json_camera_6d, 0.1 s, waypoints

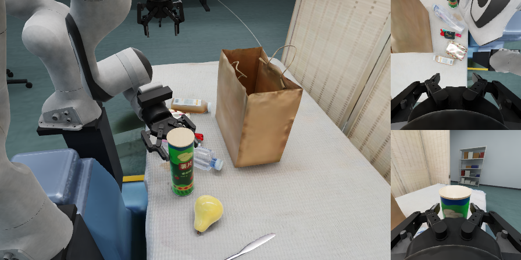R -36 53 670, 55 70 -46, -82 36 -44, 80. L -109 -315 853, 0 76 65, -99 10 -12, 85. Camera 636, 0 -76 -65
{"right": {"position": [-0.036, 0.053, 0.670], "rotation": [0.139, -0.619, -0.773, -0.821, 0.364, -0.439], "gripper": 0.080}, "left": {"position": [-0.109, -0.315, 0.853], "rotation": [0.154, 0.642, -0.751, -0.988, 0.097, -0.119], "gripper": 0.085}}

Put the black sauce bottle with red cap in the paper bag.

{"right": {"position": [-0.038, 0.050, 0.674], "rotation": [0.139, -0.618, -0.774, -0.823, 0.362, -0.437], "gripper": 0.085}, "left": {"position": [-0.109, -0.315, 0.853], "rotation": [0.154, 0.642, -0.751, -0.988, 0.097, -0.119], "gripper": 0.085}}
